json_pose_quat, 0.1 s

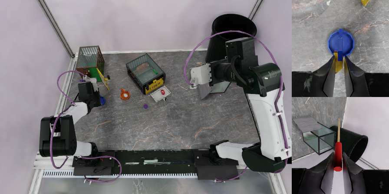R 267 -236 401, 65 33 -69, 68 16 72, 14. L 324 323 55, 67 5 -74, 6 -100 -1, 14. Camera -176 1 949, 50 4 -86, 0 -100 -4
{"right": {"position": [0.267, -0.236, 0.401], "rotation": [0.178, 0.543, 0.740, 0.354], "gripper": 0.014}, "left": {"position": [0.324, 0.323, 0.055], "rotation": [0.014, -0.931, -0.028, -0.362], "gripper": 0.014}}

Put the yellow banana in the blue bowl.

{"right": {"rotation": [0.178, 0.543, 0.741, 0.354], "gripper": 0.000}, "left": {"position": [0.346, 0.324, 0.056], "rotation": [0.010, -0.919, -0.019, -0.393], "gripper": 0.000}}
